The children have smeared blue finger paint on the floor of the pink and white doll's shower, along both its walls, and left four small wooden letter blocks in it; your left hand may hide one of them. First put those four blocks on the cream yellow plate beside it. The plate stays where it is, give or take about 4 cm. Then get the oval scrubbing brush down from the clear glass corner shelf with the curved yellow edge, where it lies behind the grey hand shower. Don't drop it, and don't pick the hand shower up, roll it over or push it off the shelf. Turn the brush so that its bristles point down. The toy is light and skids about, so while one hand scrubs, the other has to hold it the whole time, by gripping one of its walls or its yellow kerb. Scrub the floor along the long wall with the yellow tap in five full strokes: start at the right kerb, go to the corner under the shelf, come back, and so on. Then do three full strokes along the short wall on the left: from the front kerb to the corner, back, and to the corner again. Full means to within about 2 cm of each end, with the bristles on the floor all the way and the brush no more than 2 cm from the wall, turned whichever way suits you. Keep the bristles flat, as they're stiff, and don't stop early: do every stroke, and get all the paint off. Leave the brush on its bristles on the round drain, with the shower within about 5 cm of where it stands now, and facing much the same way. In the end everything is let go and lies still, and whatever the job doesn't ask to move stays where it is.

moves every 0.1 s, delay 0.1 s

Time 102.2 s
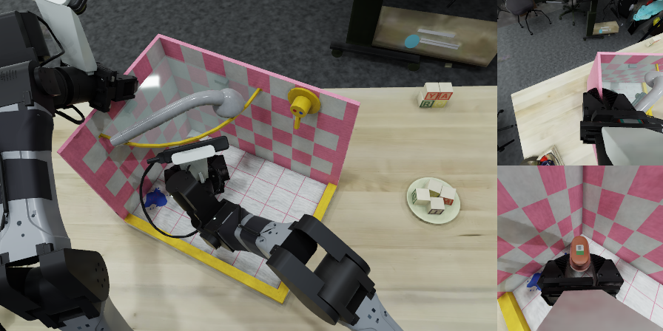C561 R456697372475537589596499527056 L439632374538565566588497452008

R495506505499496499490
R481506480499495499490
R474505466499496499490
R477505467499497499490
R481505465
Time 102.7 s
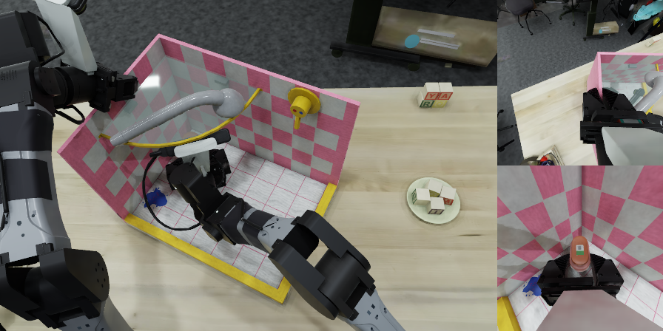C561 R454697372472538588595499530056 L439632374538565566588497452008

R487504465
R489504463
R486504457
R482504452
R481504452
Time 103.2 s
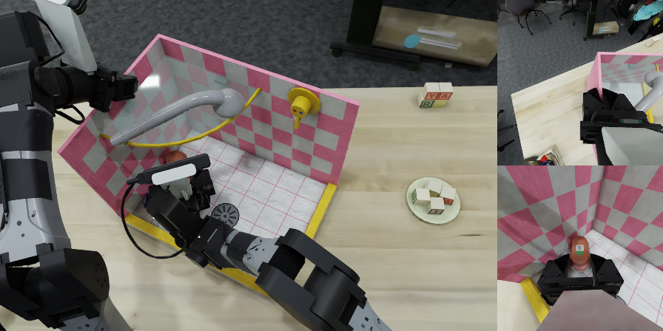C561 R446697359473537589595497530056 L439632374538565566588497452008

R482504453
R483504455
R483504454
R486504463
R497504489
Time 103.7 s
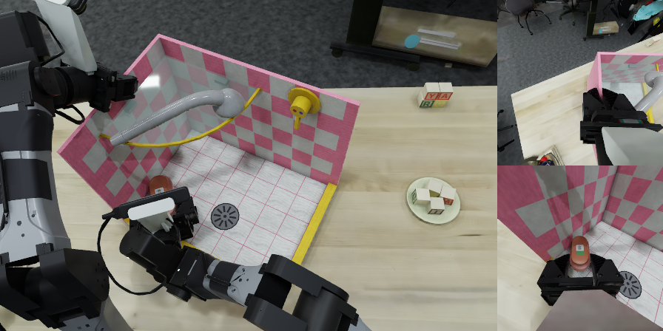C561 R438697343474537589596497529056 L439632374538565566588497452008

R509505514498498501490
R517506529
R519507530
R522507534497499498490
R521507534497498498490
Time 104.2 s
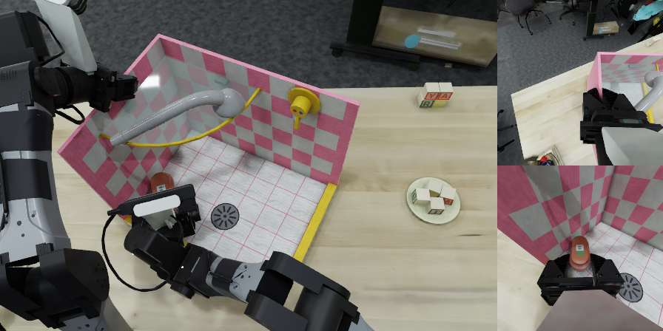C561 R440697347473536590596500529056 L439632374538565566588497452008

R521506536498497498490
R522506539498497497490
R522507540498496497490
R518506537498496498490
R515506537498495498490
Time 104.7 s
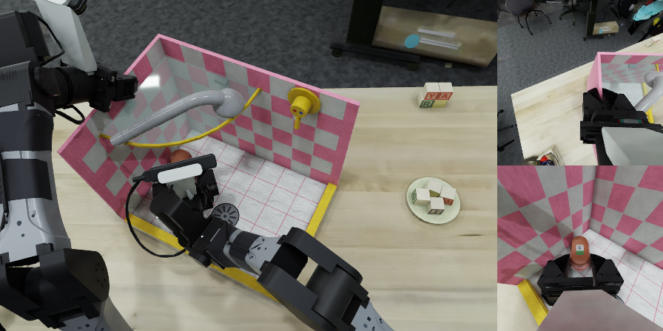C561 R451697363475537590596500527056 L439632374538565566588497452008

R514505538499495499490
R513505540499495499490
R507506531499495499490
R498506514499495500490
R491506500499495500490
